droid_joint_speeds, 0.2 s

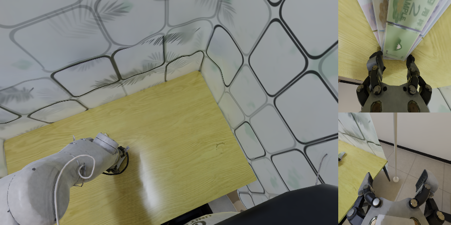R joints -54 9 35 -73 -12 -48 -19, 454 -558 305, 84 46 -28, 47 -88 -1, 120. L joints 157 87 -105 -87 -126 20 -6, 390 181 21, 0 0 -100, 63 -78 0, 62. Camera 217 21 912, 31 -13 -94, -38 -92 0

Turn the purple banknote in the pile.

[0.00, 0.00, 0.00, 0.00, 0.00, 0.00, 0.00, 0.00, -0.01, 0.08, 0.06, -0.06, 0.36, -0.14, -0.13, 0.59]
